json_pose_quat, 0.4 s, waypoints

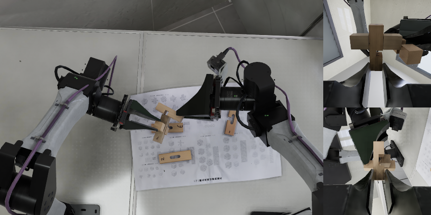R 282 -4 181, 3 97 -22, -8 -22 -97, 19. L 246 65 194, -29 -94 -20, 96 -29 0, 19. Camera 146 42 1028, 17 1 -99, 4 -100 0
{"right": {"position": [0.282, -0.004, 0.181], "rotation": [0.623, -0.781, 0.041, 0.012], "gripper": 0.019}, "left": {"position": [0.246, 0.065, 0.194], "rotation": [0.375, 0.623, 0.461, -0.508], "gripper": 0.019}}

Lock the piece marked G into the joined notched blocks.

{"right": {"position": [0.283, -0.001, 0.180], "rotation": [0.621, -0.782, 0.044, 0.005], "gripper": 0.000}, "left": {"position": [0.246, 0.065, 0.195], "gripper": 0.000}}
